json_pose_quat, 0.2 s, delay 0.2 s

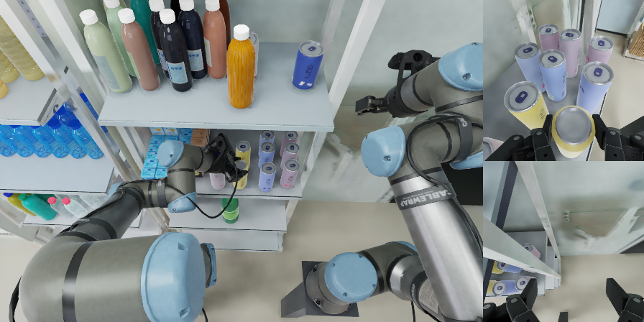R 373 -341 426, 49 1 -87, -2 -100 -2, 88. L 366 16 140, 31 -64 -70, -90 -44 0, 55. Camera -139 4 983, 53 1 -85, 3 -100 1
{"right": {"position": [0.373, -0.341, 0.426], "rotation": [0.008, -0.967, 0.014, -0.253], "gripper": 0.088}, "left": {"position": [0.366, 0.016, 0.140], "rotation": [0.205, 0.781, -0.490, 0.329], "gripper": 0.055}}

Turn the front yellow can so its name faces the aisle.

{"left": {"position": [0.366, 0.017, 0.136], "rotation": [0.270, 0.672, -0.625, 0.291], "gripper": 0.021}}
